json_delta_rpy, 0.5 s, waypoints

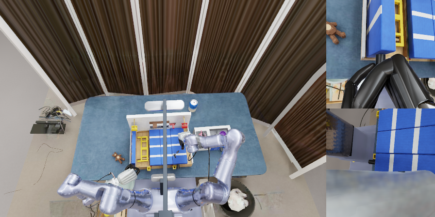R 312 -125 209, -44 28 -85, 90 11 -43, 30, tips -18 93 122, -33 118 145, -31 77 88, -46 80 76, -61 81 63. L 203 190 140, 51 -22 -83, 3 -96 27, 17, tips 17 95 111, 41 113 137, 32 81 73, 48 82 65, 64 82 55. Camera -92 9 1389, 51 -2 -86, -3 -100 0

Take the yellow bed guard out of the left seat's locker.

{"right": {"position": {"x": 0.1, "y": 0.0, "z": 0.0}, "rotation": {"roll": 0.0, "pitch": -0.1, "yaw": 0.1}, "grip": 0.33, "thumb": {"thumb_x": 0.1, "thumb_y": 0.2, "thumb_z": -0.4}, "index": {"index_x": 0.0, "index_y": -0.4, "index_z": -0.1}, "middle": {"middle_x": 0.1, "middle_y": 0.0, "middle_z": -0.1}, "little": {"little_x": 0.0, "little_y": 0.0, "little_z": -0.1}}, "left": {"position": {"x": -1.1, "y": 8.0, "z": -1.3}, "rotation": {"roll": 0.3, "pitch": 0.0, "yaw": 0.1}, "grip": 0.00, "index": {"index_x": 0.0, "index_y": -0.1, "index_z": -0.1}, "middle": {"middle_x": 0.0, "middle_y": 0.0, "middle_z": -0.1}}}
